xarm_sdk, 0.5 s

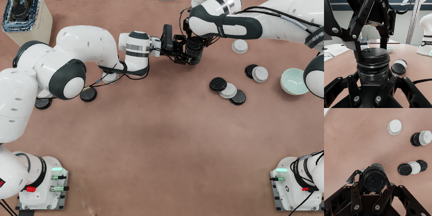R 552 -123 165, -1 0 -100, -70 -72 1, 74. L 553 -129 102, 2 -98 -22, -100 -2 0, 84. Camera -97 15 1034, 36 1 -93, 0 -100 -1
right.set_servo_cartesian([551.5, -122.9, 164.8, 179.5, 0.1, -44.3])
right.set_gripper_position(706)
left.set_servo_cartesian([552.6, -128.5, 102.1, -179.9, -77.3, -89.2])
left.set_gripper_position(805)

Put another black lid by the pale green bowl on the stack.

right.set_servo_cartesian([553.7, -122.6, 153.7, 179.9, 0.2, -44.1])
right.set_gripper_position(322)
left.set_servo_cartesian([552.6, -128.5, 102.1, -180.1, -77.2, -89.0])
left.set_gripper_position(698)
